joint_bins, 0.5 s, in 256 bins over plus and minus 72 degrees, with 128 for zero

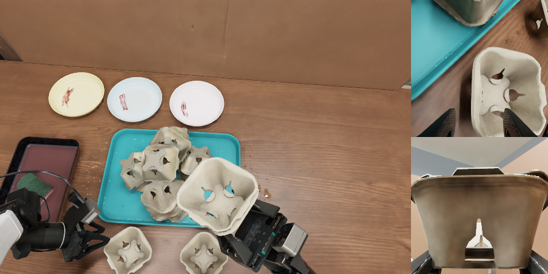R joints 27 48 7 82 -27 20, 176 -78 377, 40 70 59, 86 -51 3, 60. L joints 30 77 31 -60 44 76, 164 209 80, 17 -70 -69, -68 -59 43, 37. Camera 51 -42 847, 47 2 -88, 7 -100 2

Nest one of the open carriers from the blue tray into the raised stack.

128 128 128 128 128 128 146 111 126 117 155 130 104 102
